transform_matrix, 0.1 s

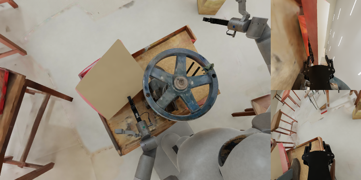R 571 -434 186, 76 13 -64, -20 -88 -42, 50. L 395 159 77, 98 -10 -17, 18 8 98, 70. Camera 273 201 1014, 17 -10 -98, -48 -88 0
right matrix: 0.622 -0.200 0.758 0.571 -0.447 -0.884 0.134 -0.434 0.643 -0.422 -0.639 0.186; gripper: 0.050
left matrix: 0.085 0.176 0.981 0.395 0.992 0.082 -0.100 0.159 -0.098 0.981 -0.168 0.077; gripper: 0.070

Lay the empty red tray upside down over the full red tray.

right matrix: 0.620 -0.200 0.759 0.571 -0.448 -0.884 0.133 -0.434 0.644 -0.423 -0.638 0.186
left matrix: 0.198 0.236 0.952 0.367 0.974 0.061 -0.217 0.159 -0.109 0.970 -0.218 0.081
